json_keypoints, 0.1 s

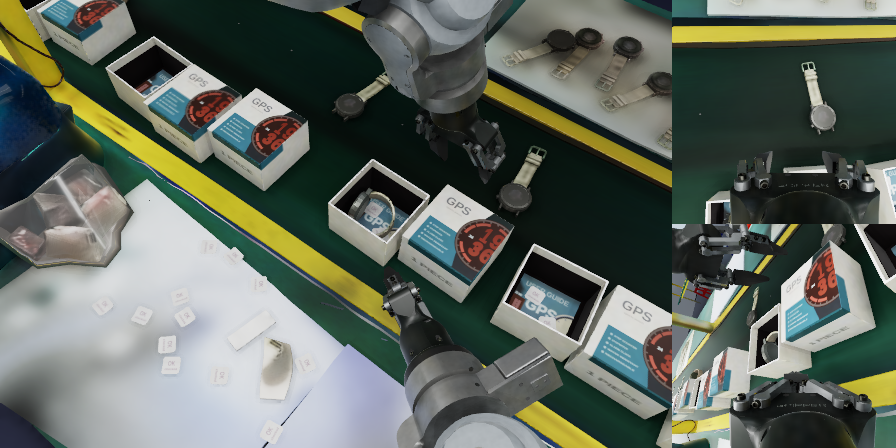R 493 4 46, 57 64 -51, -4 -60 -80, 0. L 659 4 78, 29 -16 -94, -10 -98 14, 61. Camera 216 -123 646, 41 31 -86, 60 -80 0
{"right": {"points": [424.8, -73.0, 107.5, 493.3, 10.3, 54.0, 492.5, -1.7, 38.0]}, "left": {"points": [624.7, 23.5, 190.9, 655.2, -36.3, 83.4, 663.5, 43.9, 72.0]}}

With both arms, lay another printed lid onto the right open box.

{"right": {"points": [433.9, -106.6, 108.1, 503.8, -23.7, 55.8, 503.2, -35.7, 39.8]}, "left": {"points": [626.8, -13.7, 189.6, 658.4, -73.8, 82.6, 666.9, 6.9, 71.1]}}
